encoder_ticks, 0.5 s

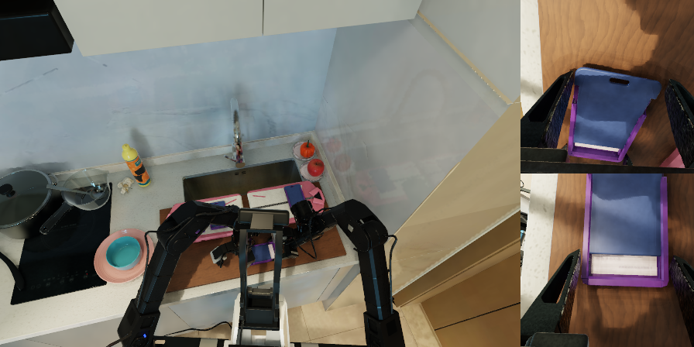R joints 29 115 -67 6 35 -74, 297 -43 32, -17 73 -67, 97 24 1, 66. L joints -50 119 -87 43 19 -162, 270 61 34, -2 2 -100, 91 42 -1, 67. Camera -104 2 1071, 57 1 -82, 4 -100 1
2383,3359,1290,2118,2451,1206,66,1480,3402,1060,2537,2269,199,67

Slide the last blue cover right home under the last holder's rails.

2383,3359,1290,2118,2450,1206,52,1465,3440,992,2564,2273,187,50
